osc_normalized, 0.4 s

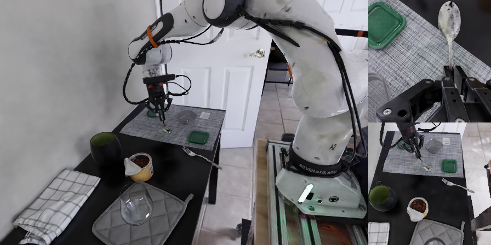R 544 -223 72, -35 46 -82, 79 61 0, 9. Camera 184 503 559, 28 -79 -54, -95 -31 -4

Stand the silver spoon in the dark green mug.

[0.185, 0.310, 0.235, -0.320, -0.276, 0.032, 1.00]
